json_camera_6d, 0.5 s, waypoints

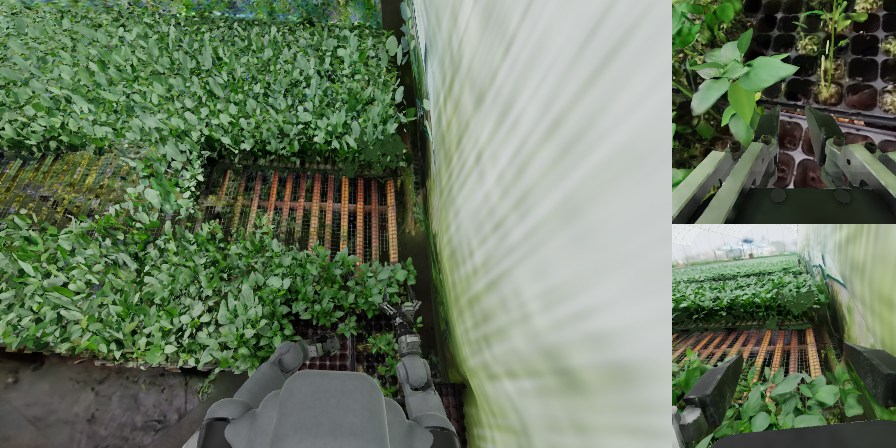R 226 235 1226, -6 -78 63, 100 -6 2, 88. L 35 482 1381, 69 4 72, 22 94 -26, 24. Camera 1563, 1 -49 -87
{"right": {"position": [0.226, 0.235, 1.226], "rotation": [-0.023, -0.628, -0.778, 0.998, -0.063, 0.021], "gripper": 0.088}, "left": {"position": [0.035, 0.482, 1.381], "rotation": [0.691, -0.336, -0.640, 0.217, 0.941, -0.260], "gripper": 0.024}}

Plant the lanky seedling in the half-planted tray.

{"right": {"position": [0.226, 0.235, 1.225], "rotation": [-0.023, -0.628, -0.778, 0.998, -0.063, 0.021], "gripper": 0.088}, "left": {"position": [0.099, 0.530, 1.381], "rotation": [0.703, -0.365, -0.610, 0.242, 0.930, -0.278], "gripper": 0.024}}
